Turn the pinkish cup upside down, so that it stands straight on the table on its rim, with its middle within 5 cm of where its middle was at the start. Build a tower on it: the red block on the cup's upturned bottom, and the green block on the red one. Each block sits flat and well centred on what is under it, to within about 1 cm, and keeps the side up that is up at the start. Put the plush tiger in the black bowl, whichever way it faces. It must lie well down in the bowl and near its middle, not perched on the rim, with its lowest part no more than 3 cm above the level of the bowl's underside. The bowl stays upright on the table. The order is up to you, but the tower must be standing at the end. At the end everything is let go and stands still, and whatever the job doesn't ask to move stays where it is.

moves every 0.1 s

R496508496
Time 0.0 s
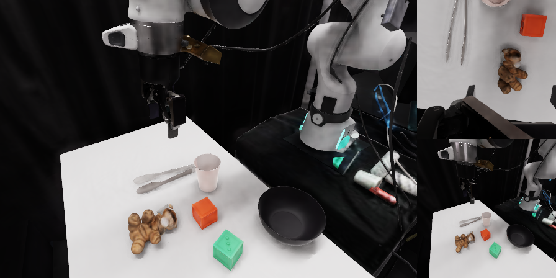C535 R472563353489599503560509420083e578457404

R493517493501502500500
R488528487502503500500
R483536483503504500500
R478539479503504501500
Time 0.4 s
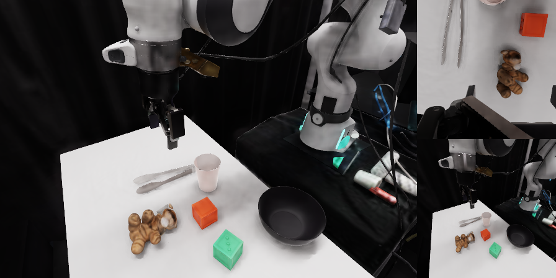C535 R471571351490599504559509419083e573459402

R475540478504504501500
R473539478504505502500
R473538478504505502500
R473537479504505502500
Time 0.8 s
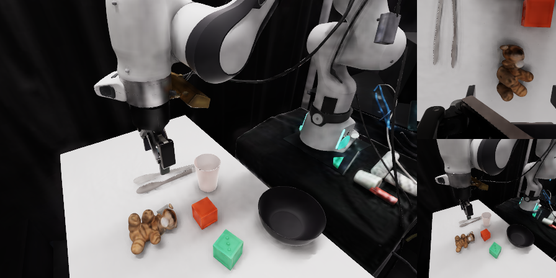C535 R466583345491599507556511418083e564465395

R473537479504504502500
R473536480504504502500
R473535481504504502500
R477525485503504502500
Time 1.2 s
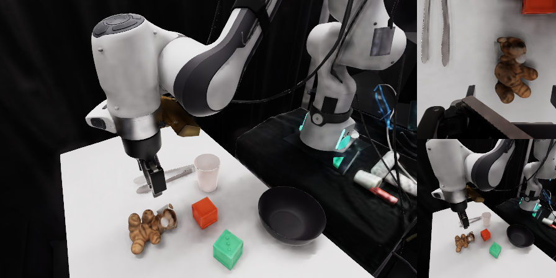C535 R462595340492599510553512416083e556472389

R479521487503504503500
R480517489503503503500
R482514491503503503500
R483513492503503503500
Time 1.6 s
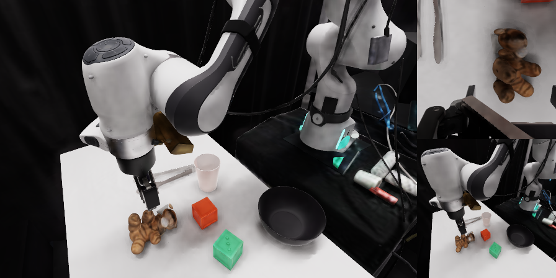C535 R459601337492599511551514415083e552478385

R485510494503502503500
R487508495503502502500
R488506495502502502500
R488506496502502502500
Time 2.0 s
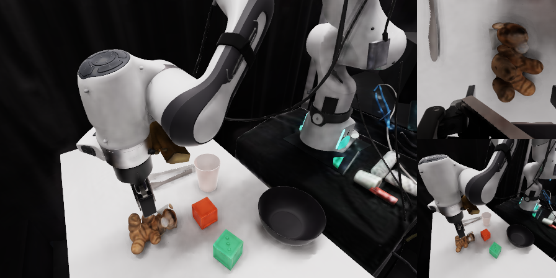C535 R457604335492599512550514415083e550481383

R489506496503502502500
R489507496503502502500
R490505497503502502500
R491503498503502502500
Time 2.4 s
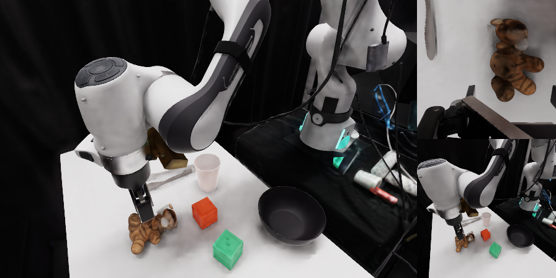C535 R456607334492599512550515414083e548483382

R492500499503501502500
R493498500502501502500
R493497501502501502500
R494497501502501502500
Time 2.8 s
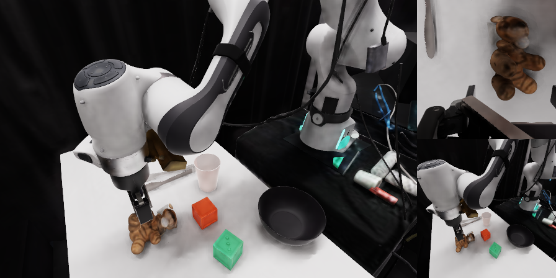C535 R455607334491599512549515414083e548483382

R495498501
R497500500
hold
hold
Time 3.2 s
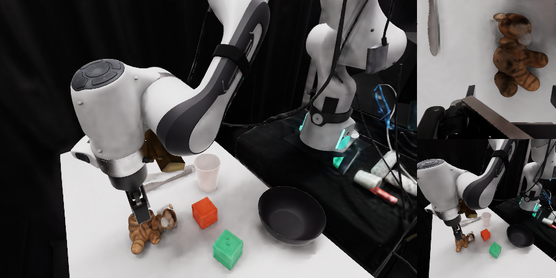C535 R454606334490599514549517414083e548484381

hold
hold
hold
hold
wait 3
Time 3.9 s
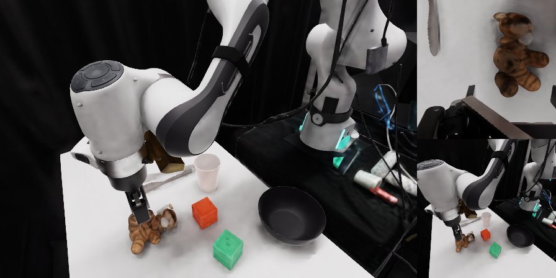C535 R454607334490598514548517414083e548484381

R500507501500500500480
R499515502500500500480
R497526503500500500480
R495533503
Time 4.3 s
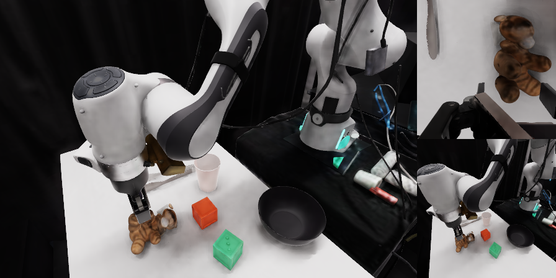C535 R454610335491598515549518414063e547486380

R493529501
R492526500
R493521499
R493518499
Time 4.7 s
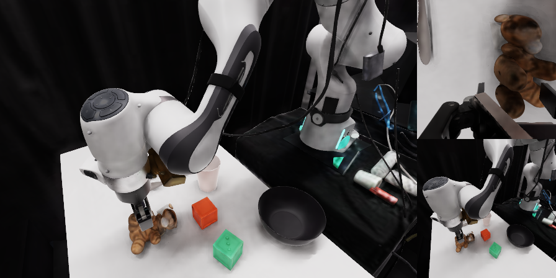C535 R454618336491598516549518415063e544490379

R494516500
R494513500
R495511500
R496510500
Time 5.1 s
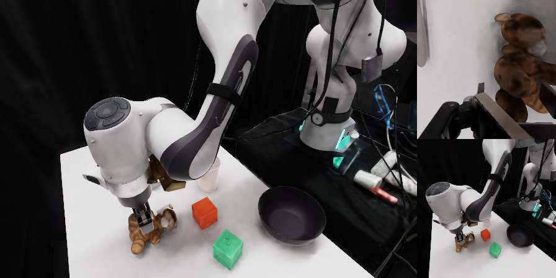C535 R453621336491598516549518415063e543492378

R496510501
R497511501
R497510501
R497507500
